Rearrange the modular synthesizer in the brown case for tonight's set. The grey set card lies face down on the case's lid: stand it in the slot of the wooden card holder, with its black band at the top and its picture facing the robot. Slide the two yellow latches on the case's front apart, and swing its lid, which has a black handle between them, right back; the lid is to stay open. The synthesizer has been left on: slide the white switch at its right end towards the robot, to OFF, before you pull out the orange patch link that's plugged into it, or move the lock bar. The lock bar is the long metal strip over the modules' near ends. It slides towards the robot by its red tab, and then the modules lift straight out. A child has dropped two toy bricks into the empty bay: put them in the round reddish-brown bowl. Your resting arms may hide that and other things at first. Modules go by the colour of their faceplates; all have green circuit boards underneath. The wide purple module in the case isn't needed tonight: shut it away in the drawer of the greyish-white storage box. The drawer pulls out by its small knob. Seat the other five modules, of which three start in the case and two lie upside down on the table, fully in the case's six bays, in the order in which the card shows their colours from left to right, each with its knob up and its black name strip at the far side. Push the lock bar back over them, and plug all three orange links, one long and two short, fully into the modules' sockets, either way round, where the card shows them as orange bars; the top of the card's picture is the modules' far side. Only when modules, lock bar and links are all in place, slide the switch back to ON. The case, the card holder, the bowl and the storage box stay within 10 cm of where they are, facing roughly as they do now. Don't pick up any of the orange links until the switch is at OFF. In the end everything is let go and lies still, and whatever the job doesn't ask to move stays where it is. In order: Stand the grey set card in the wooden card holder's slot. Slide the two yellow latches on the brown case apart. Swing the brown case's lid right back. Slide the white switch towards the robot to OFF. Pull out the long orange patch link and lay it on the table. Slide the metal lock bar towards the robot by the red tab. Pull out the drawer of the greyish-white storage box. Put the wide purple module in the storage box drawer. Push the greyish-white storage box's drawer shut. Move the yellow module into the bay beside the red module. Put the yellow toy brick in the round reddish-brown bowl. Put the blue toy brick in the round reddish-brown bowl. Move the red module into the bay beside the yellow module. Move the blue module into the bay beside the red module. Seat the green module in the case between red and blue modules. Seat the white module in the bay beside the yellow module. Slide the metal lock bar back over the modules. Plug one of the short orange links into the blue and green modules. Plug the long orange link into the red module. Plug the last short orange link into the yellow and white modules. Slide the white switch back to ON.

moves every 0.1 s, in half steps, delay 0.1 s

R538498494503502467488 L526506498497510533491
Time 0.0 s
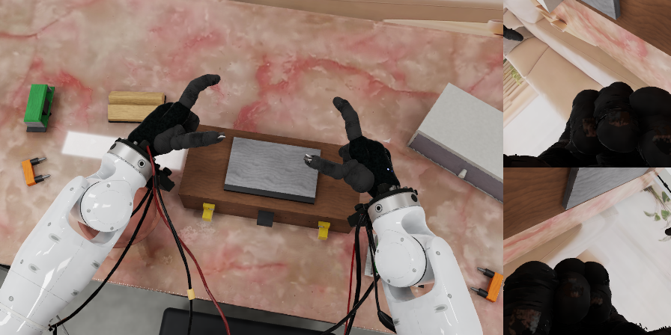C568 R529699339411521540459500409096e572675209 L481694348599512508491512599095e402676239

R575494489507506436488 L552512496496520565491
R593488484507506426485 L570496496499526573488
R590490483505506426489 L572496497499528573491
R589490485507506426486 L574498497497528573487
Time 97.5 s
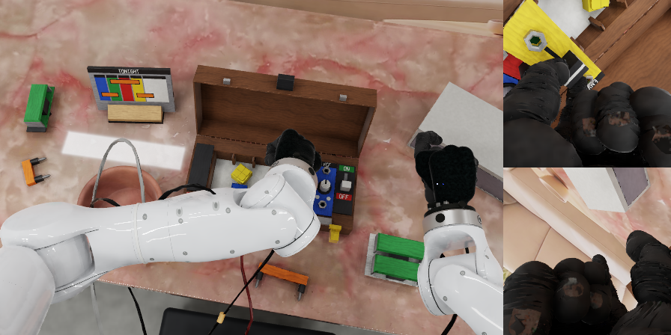C568 R577695333505584554492555417035e611635220 L514715334500600501516499599013e429665284

hold
L501502496
L501502496
hold
hold
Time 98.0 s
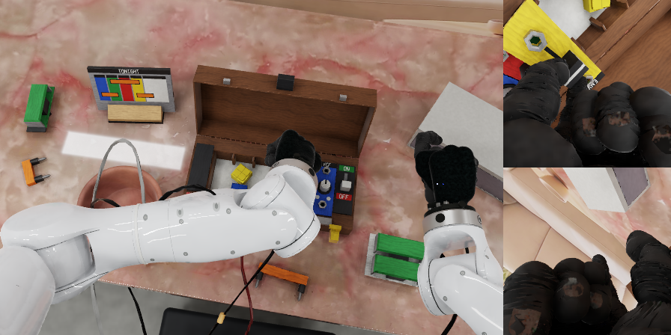C568 R577695333505584554492555417035e611635220 L514715334500600501516499599013e430665284

hold
L502504498495500505500
L502506498492500513500
L500508502495500509500
L501510504
L498510502
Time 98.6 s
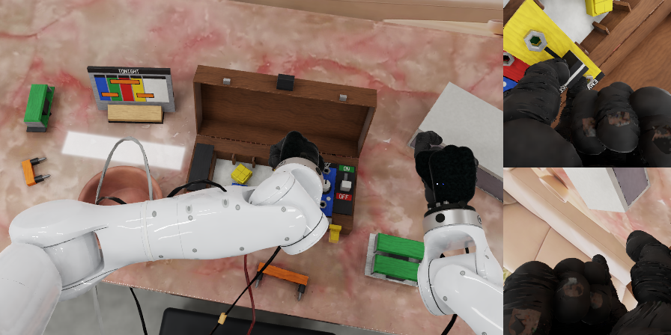C568 R577695333505584554492555417035e611635220 L515716333495600498516503599013e432664284

L498510500
L500512500
L498514500
L498516500
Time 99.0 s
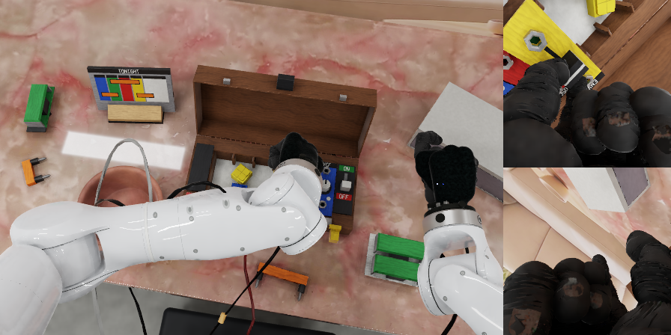C568 R577695333505584554492555417035e611635220 L514718333495600497516503599013e432665284

L498516500
L500514500
L500514500
L500516498
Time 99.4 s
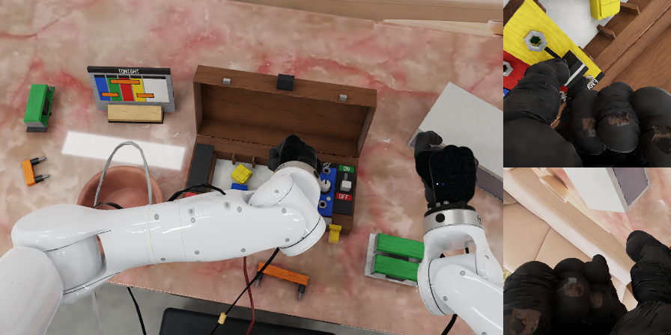C568 R577695333505584554492555417035e611635220 L514721333495600497516503599013e432665283

L500516498
L500516500
L500516500
L500514498
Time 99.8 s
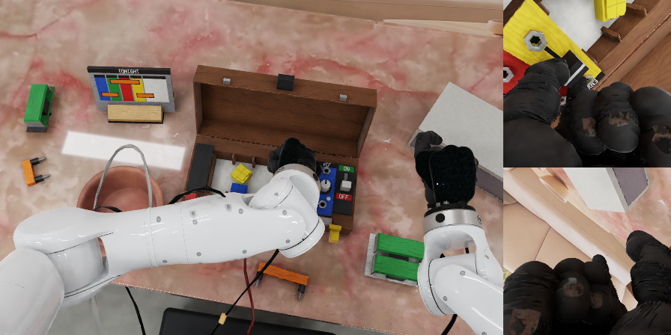C568 R577695333505584554492555417035e611635220 L514724333495600498516503599013e433666282

L500514498
L500514500
L500514500
L500500500
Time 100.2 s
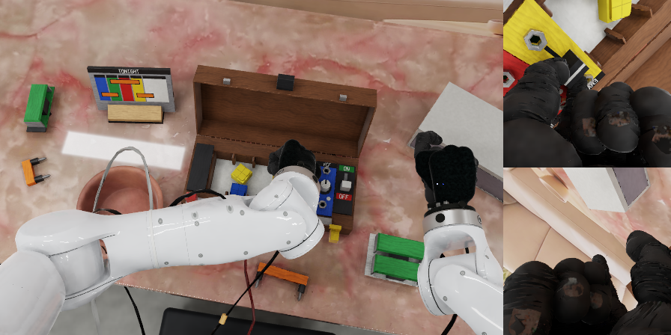C568 R577695333505584554492555417035e611635220 L515726334495600498516503599013e433666282

L500500500
hold
hold
L500500500500500500514
L500500500500500500511
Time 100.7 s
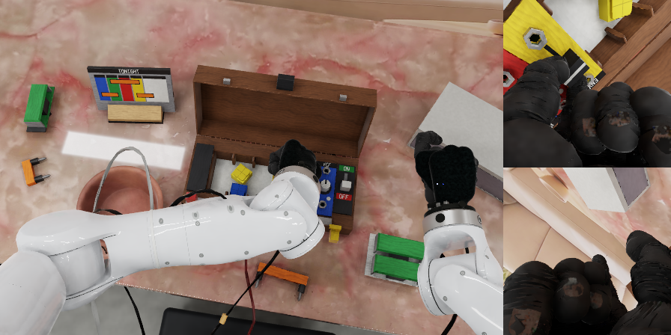C568 R577695333505584554492555417035e611635220 L515726334495600498516503599014e433666282

L500496500500500500511
L500490500500500500509
L498474502500500500505
L498462502
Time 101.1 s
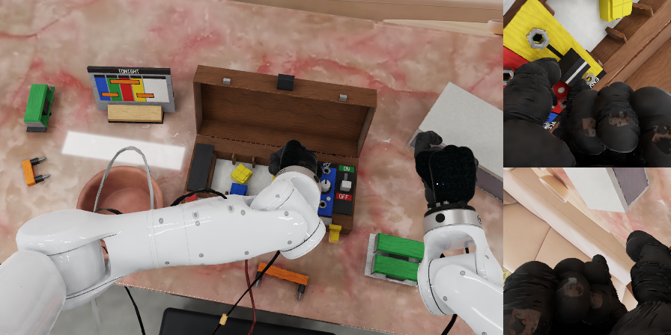C568 R577695333505584554492555417035e611635220 L515724333495600497516504599025e433666282

L497454507
L495454507
L480468513502540498500
L468484517499580496500
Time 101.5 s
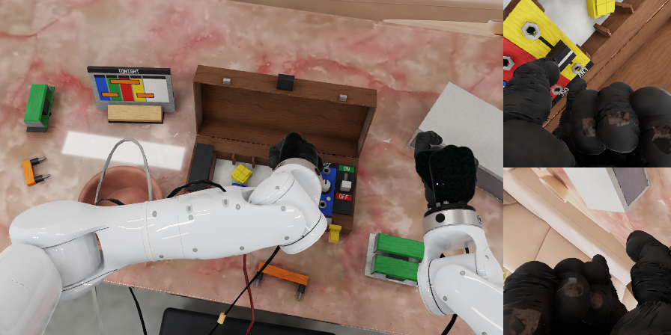C568 R577695333505584554492555417035e611635220 L515717333495600497523504597025e429663284

L451492521500578498506
L455490523502570498506
L459494522502568498505
L457498521500566500500
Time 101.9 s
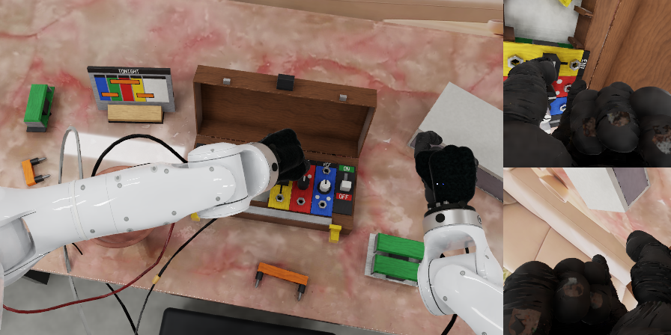C568 R577695333505584554492555417035e611635220 L507715335497600498577503563030e408654287

L457500521500566500500
L457498525500566500500
L457502525500566500506
L459504524500566500506
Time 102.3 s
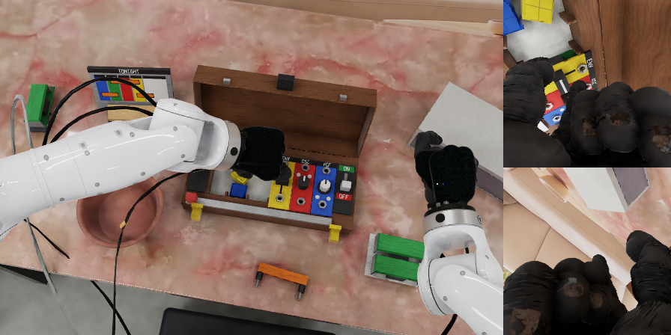C568 R577695333505584554492555417035e611635220 L501715337498600499597503522033e403646291

L455520525498576500506
L451532527498588500500
L460528520498562502500e577468541
L466516513499536506500e548480525
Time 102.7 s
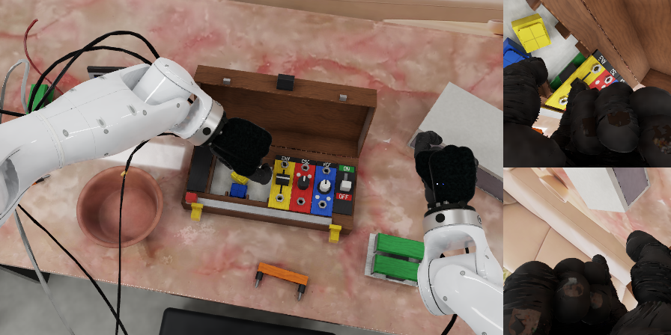C568 R577695333505584554492555417035e611635220 L495720339500600499595500469039e411639298

L484504515501508504500
L497500505
hold
hold
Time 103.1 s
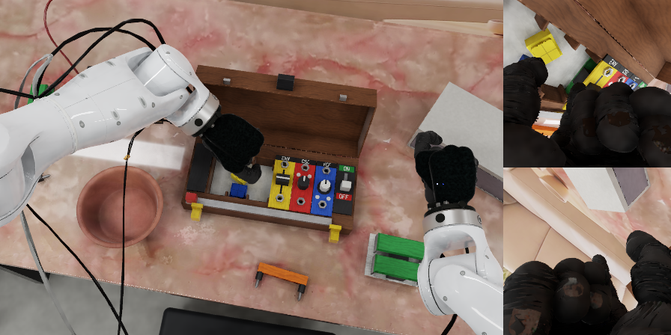C568 R577695333505584554492555417035e611635220 L493720341498600499594501466039e416637301

hold
L498524500
L498544500
L497552496498498502500
L499534496
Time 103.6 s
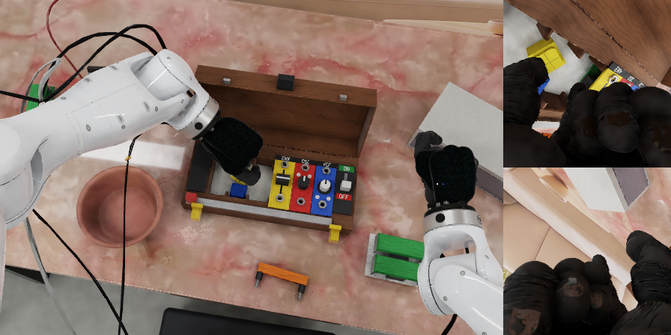C568 R577695333505584554492555417035e611635220 L492726342498600499594502466039e418639300

L500526498
L500524498
L499526496
L499522496
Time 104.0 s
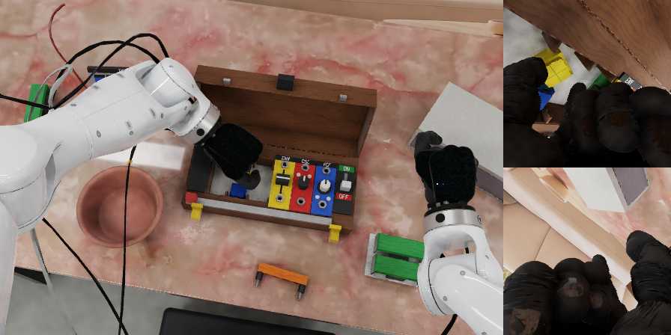C568 R577695333505584554492555417035e611635220 L492731342498600499594502466039e421642300

L500518498
L500518498
L500514498
L499514496500500500495
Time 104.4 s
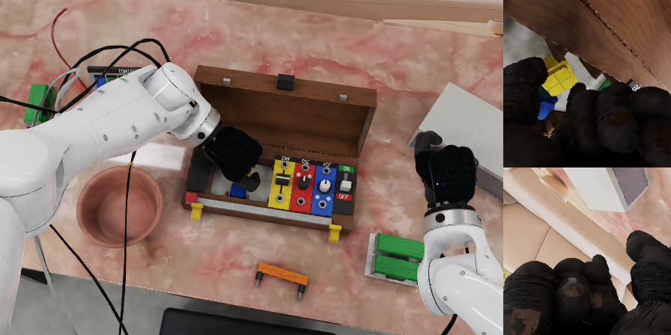C568 R577695333505584554492555417035e611635220 L492733342498600499594502466039e423643299

L502514498500500500495
L501510496498500500483
L499504496498500500485
L500502498500500500493
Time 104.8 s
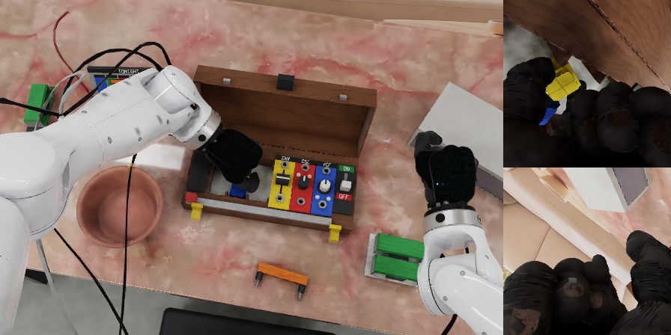C568 R577695333505584554492555417035e611635220 L492735341498600499594502466030e424644299

L500502498500500500493
L500502498500500500493
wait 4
L500480500
L500458500
L503438506
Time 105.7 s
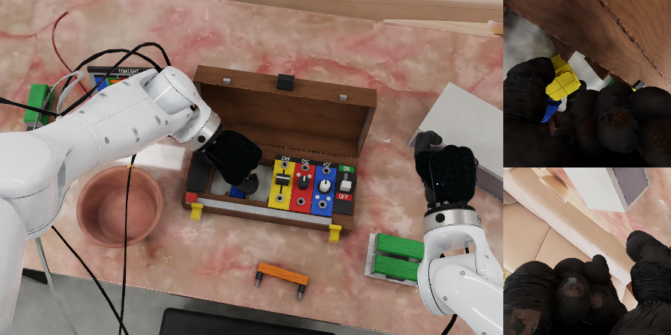C568 R577695333505584554492555417035e611635220 L492732340497600498594502466030e421643299

L503434506
L499428504
L496420503
L471440496502490498490
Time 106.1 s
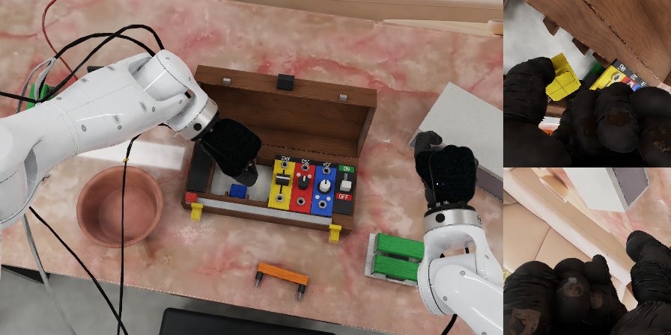C568 R577695333505584554492555417035e611635220 L491719340497600498594502466030e412637299

L446464490502478498490
L439482487500478500490
L443484482500480500490
L439484481500478498490
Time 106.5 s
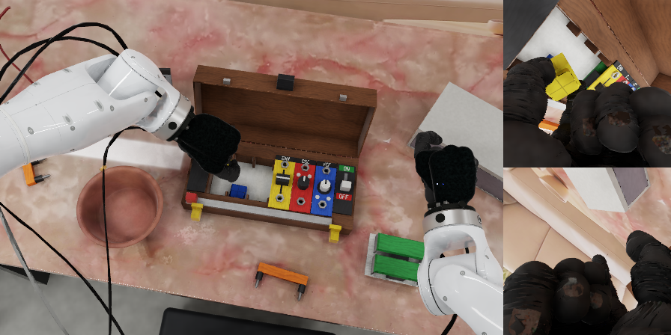C568 R577695333505584554492555417035e611635220 L480714338497600499598502482030e397634293

L435488481500476500490
L437490481500476500490
L436488479502478498490
L435490481502478498490
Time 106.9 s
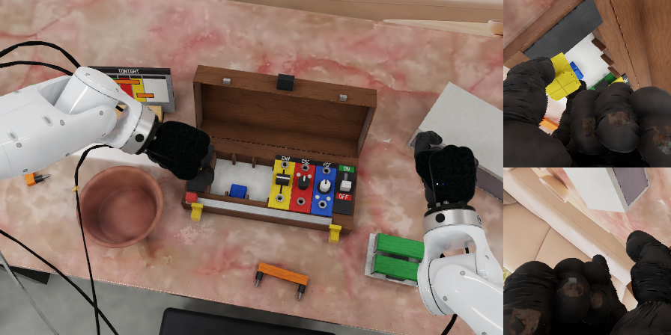C568 R577695333505584554492555417035e611635220 L468713335498600498600502497030e385632285

L435492481500476500504
L433494482500476500500
L437494483500478500500
L435496483500478500500
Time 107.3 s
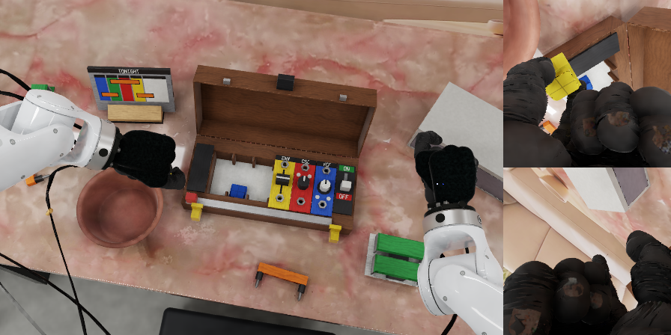C568 R577695333505584554492555417035e611635220 L452712331498600498599502517030e373628272

L435496483500476500500
L437498483500478500500
L464498489500488500500
L470500490500490500500
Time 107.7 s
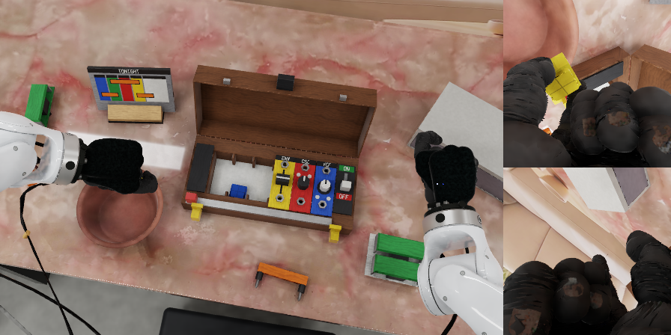C568 R577695333505584554492555417035e611635220 L441712328498600498595502530030e367623263

L471498492500488498500
L468500491500488500500
L476500491500492500500
L483500492500494500500
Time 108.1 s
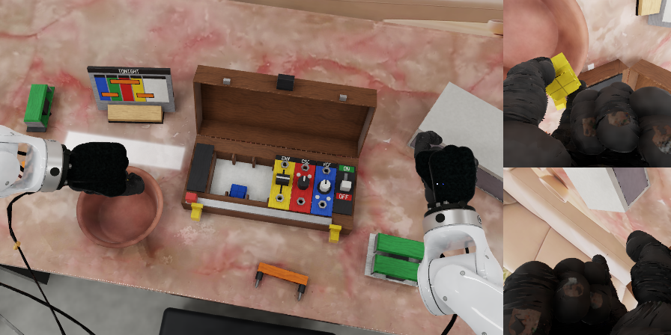C568 R577695333505584554492555417035e611635220 L436711327499600498593502537030e366621260

L485500496
L485500496500496500500
L487498496500494500500
L487498496500494500500
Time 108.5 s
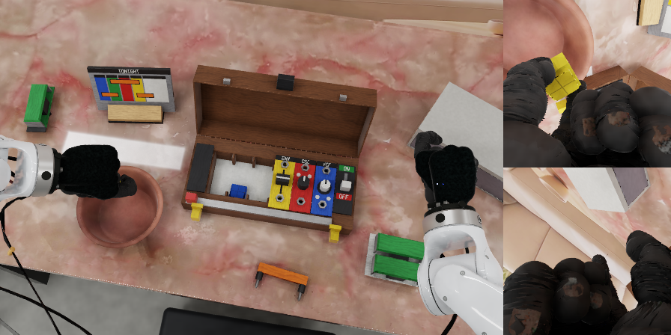C568 R577695333505584554492555417035e611635220 L432711326498600498591502541030e365619257

L489500496
L494500499
hold
hold
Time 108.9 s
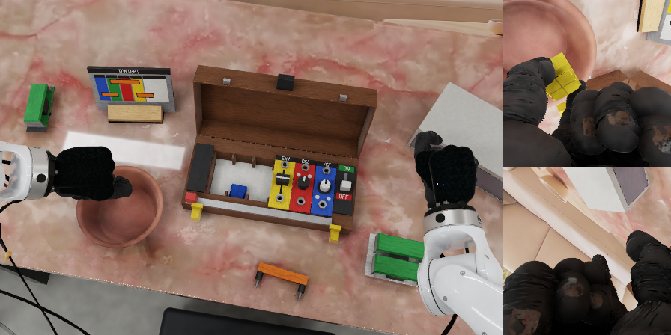C568 R577695333505584554492555417035e611635220 L431711325498600498591502542030e364619256

hold
L502512500
L502526500
L502550498
L502558498
L501556496
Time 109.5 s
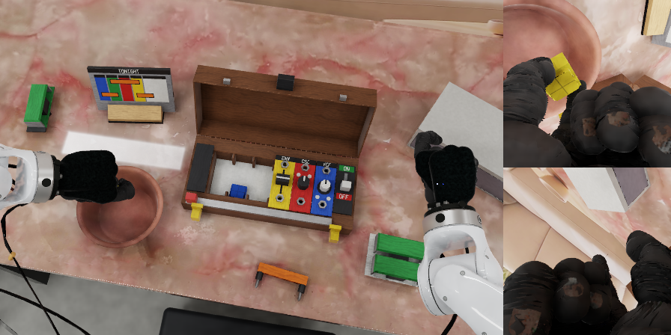C568 R577695333505584554492555417035e611635220 L431718326499600499591502542030e365621258

L501544496
L502532498
L502526498
L502522500
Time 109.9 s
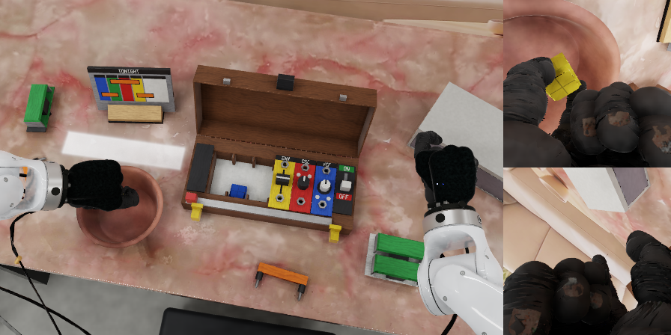C568 R577695333505584554492555417035e611635220 L431726325499600498591502542030e367625261

L500520498
L500516500
L502516500
L502516500
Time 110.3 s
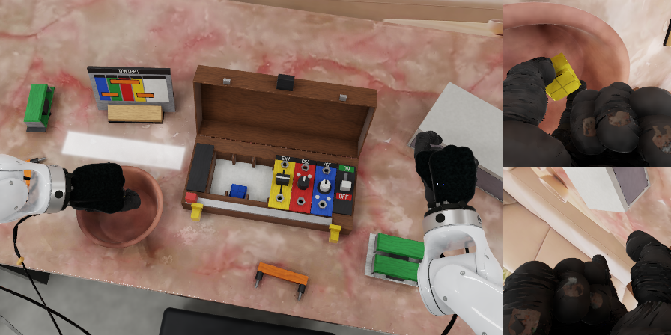C568 R577695333505584554492555417035e611635220 L431730325498600498591502542030e368627263

L502516498
L502512498
L502504498
hold
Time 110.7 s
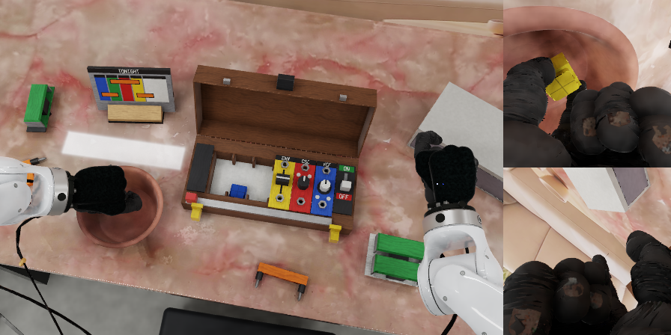C568 R577695333505584554492555417035e611635220 L431732325498600498591502542030e369628264

hold
hold
L502500500500498500514
L500500500500498500511
L500496500500500500511
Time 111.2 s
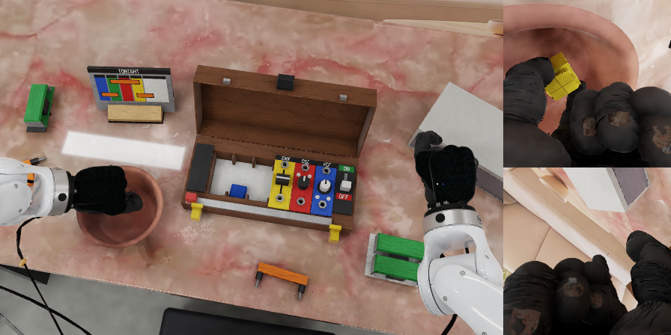C568 R577695333505584554492555417035e611635220 L431732325499600498590502543033e369628263

L500492500500500500509
L500474502500500500505
L501460504
L501454508
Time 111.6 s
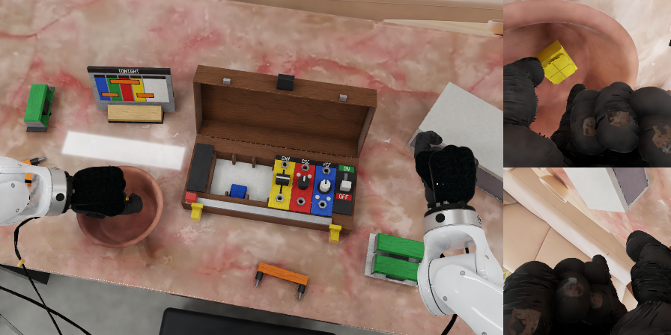C568 R577695333505584554492555417035e611635220 L430728324498600497591503542043e367626262

L503454506
L505432507
L507410507
L534428513499506496500
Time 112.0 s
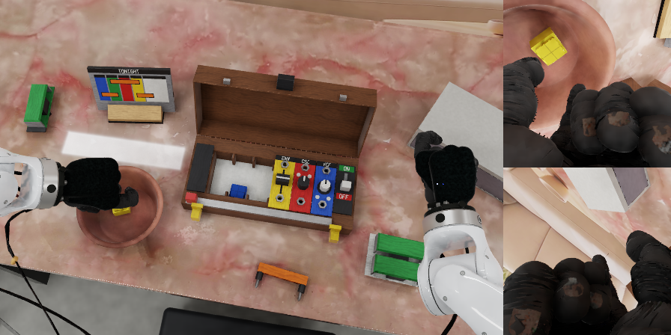C568 R577695333505584554492555417035e611635220 L431716324498600497590503543043e366622260

L559458516497512494500
L563476515497512494500
L561480517497510494500
L567482516495512495500
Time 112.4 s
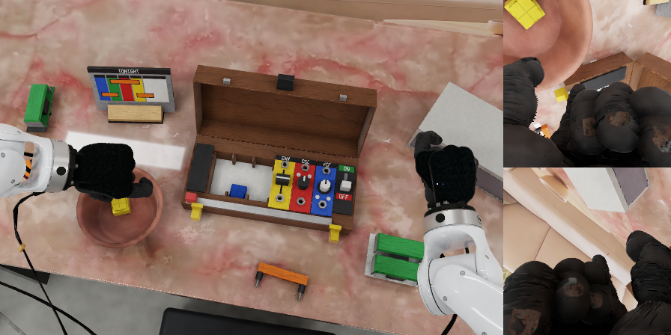C568 R577695333505584554492555417035e611635220 L442710326502600493594501535043e367623263

L565482515495512495500
L567490516495512495500
L569496516495514495500
L565496515495512495500
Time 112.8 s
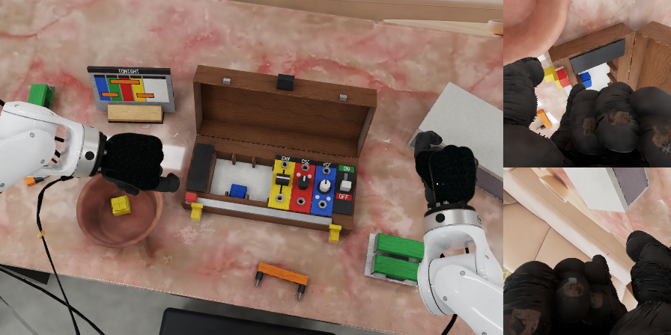C568 R577695333505584554492555417035e611635220 L456709328504599488597499525043e373628271

L563502515495510495500e536536537
L567510514495512495500e542540540
L570512510493512493500
L566518510493512495500
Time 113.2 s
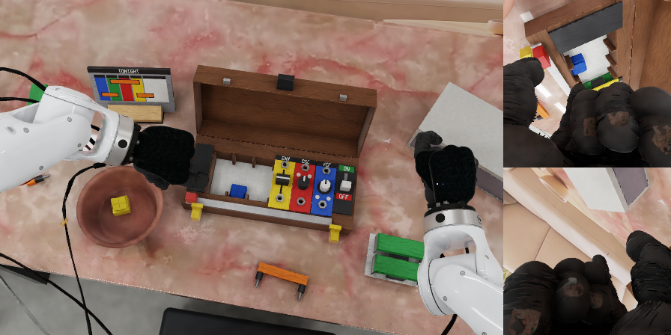C568 R577695333505584554492555417035e611635220 L467710329506598484598497518043e380633279

L565524515495512495500
L562526511495510495500
L539518506495506497500
L531514506498506498500
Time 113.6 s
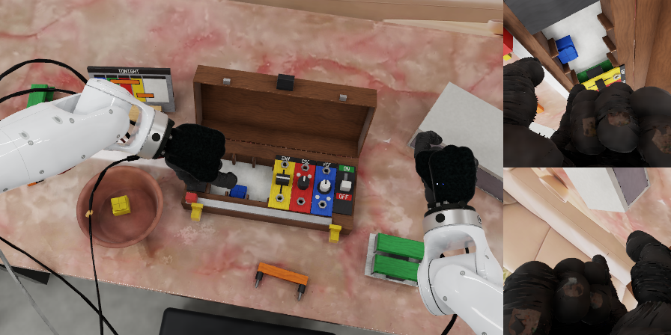C568 R577695333505584554492555417035e611635220 L481715331509597479599493510043e391639287

L529514508498506498500
L533512505498506498500
L525510506498504498500e530496522
L521508505e525494519
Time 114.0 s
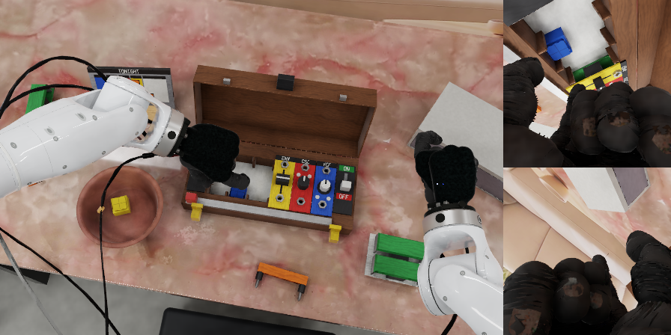C568 R577695333505584554492555417035e611635220 L486718332510597476599492506043e397641290

L515508506500502500500
L515506504498504500500
L515504504
L515504504500502498500
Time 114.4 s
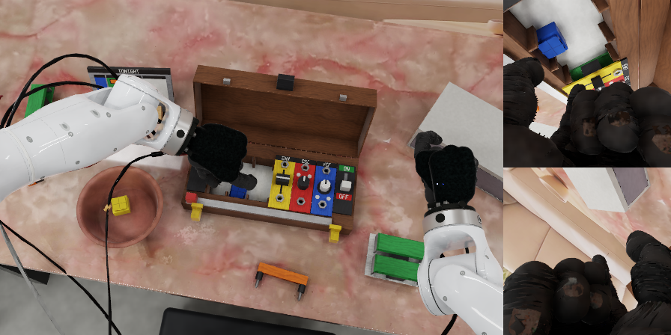C568 R577695333505584554492555417035e611635220 L489719333509596475600492504043e400641293

L515504504
L508504503
hold
hold
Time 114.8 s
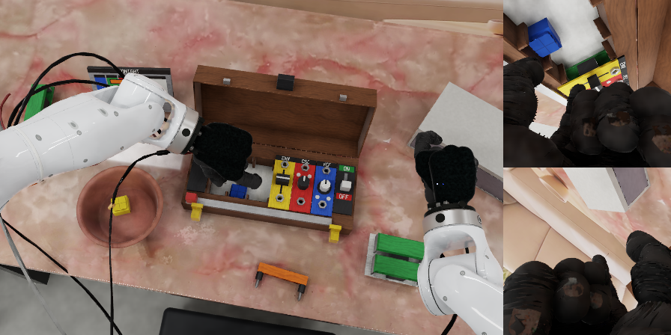C568 R577695333505584554492555417035e611635220 L491720333510596475600491503043e402641293

hold
L501488494501472522487
L502474488502444544487
L505466479505436550485e467494483
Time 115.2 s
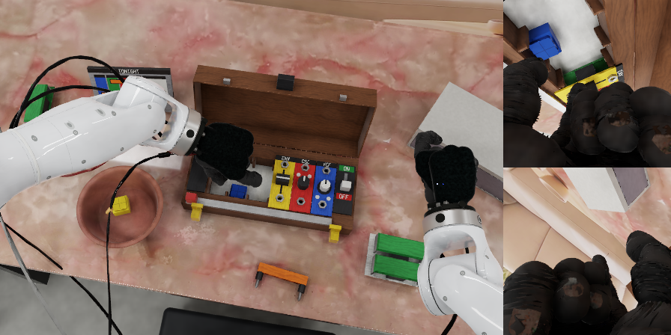C568 R577695333505584554492555417035e611635220 L491719334503597477598501518032e400641292

L500472476502450542491e480494491
L495474468499442549500
L500488470502434554490
L508498471504430556490
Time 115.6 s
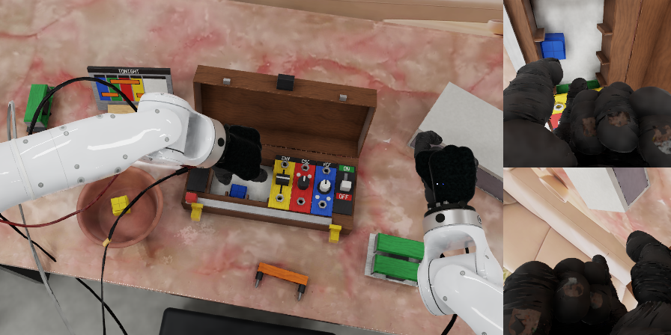C568 R577695333505584554492555417035e611635220 L489717332481595476578529556015e403642292

L513512468504430554487
L518522471503438550490
L512518486500466528500
L509506495499492506500
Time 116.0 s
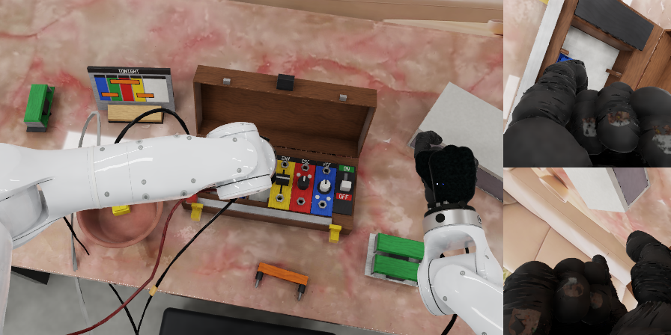C568 R577695333505584554492555417035e611635220 L491720327464587467537546580000e417646297

hold
hold
hold
L498518498
L498534498
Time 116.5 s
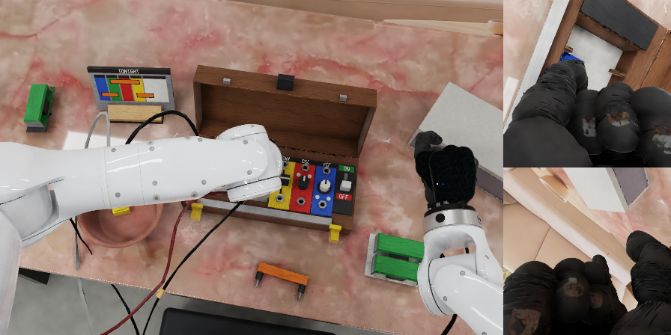C568 R577695333505584554492555417035e611635220 L492721327463587466535547581000e420647297

L499540496
L500534498
L500526498
L500518498
